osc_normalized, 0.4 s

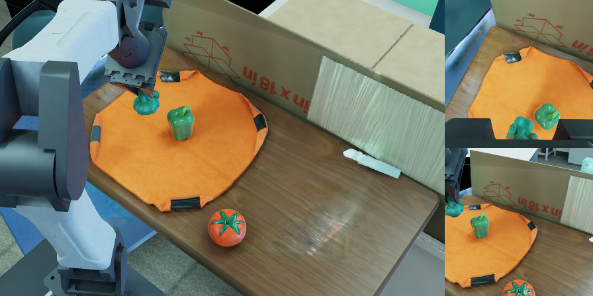R 276 168 124, 51 21 -83, 39 -92 1, 20. Camera -154 -346 759, 50 40 -77, 62 -78 0

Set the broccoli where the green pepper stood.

[0.002, -0.002, -0.002, 0.000, 0.000, 0.000, 1.00]
